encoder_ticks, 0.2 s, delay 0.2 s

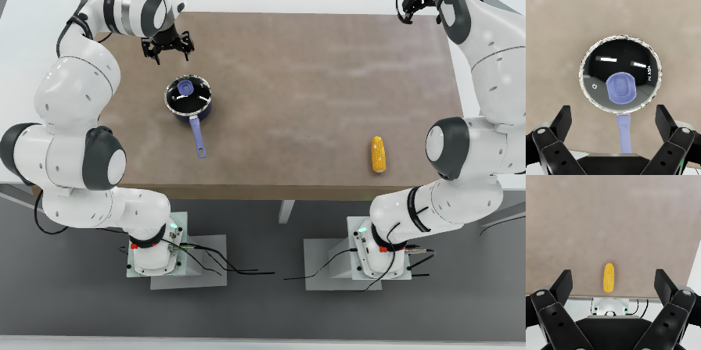R joints 0 -6 -3 -90 0 82 -3, 508 -417 411, -3 2 -100, 3 -100 -2, 87. L joints -8 -13 -7 -119 -1 106 -22, 482 316 254, -2 1 -100, 19 -98 -1, 88. Camera -227 22 1171, 33 0 -94, 2 -100 1
2053,1979,2015,1029,2052,2986,2013,87,1961,1899,1972,696,2037,3257,1801,88

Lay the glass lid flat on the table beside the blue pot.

2053,1979,2015,1029,2052,2986,2013,87,1956,1888,1949,537,2025,3421,1713,88
